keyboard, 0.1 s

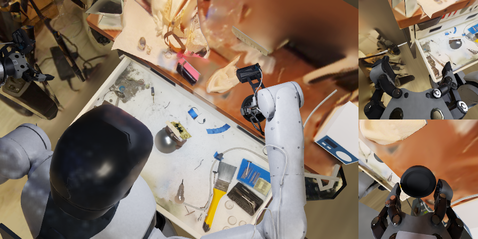R 237 1314 423, -9 97 23, 95 2 32, 88. L -425 1303 575, 71 56 43, 52 -1 -85, 121. Camera 1659, 0 96 28, 100 0 0

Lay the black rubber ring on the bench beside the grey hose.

R> d1 x13
